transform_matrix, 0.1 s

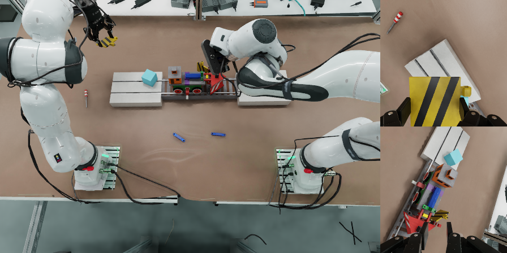R 351 -55 377, 39 33 -86, 77 39 50, 30. L 521 444 300, -31 -17 -94, 82 -54 -17, 71. Camera -248 14 1157, 36 2 -93, 1 -100 -2
right matrix: -0.503 0.773 0.387 0.351 0.858 0.392 0.333 -0.055 0.106 0.499 -0.860 0.377; gripper: 0.030
left matrix: 0.474 0.825 -0.308 0.521 0.826 -0.538 -0.169 0.444 -0.305 -0.174 -0.936 0.300; gripper: 0.071

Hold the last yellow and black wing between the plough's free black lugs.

right matrix: -0.511 0.765 0.393 0.368 0.856 0.408 0.317 -0.045 0.082 0.498 -0.863 0.368
left matrix: 0.424 0.813 -0.399 0.500 0.804 -0.540 -0.248 0.354 -0.417 -0.216 -0.883 0.305; gripper: 0.030
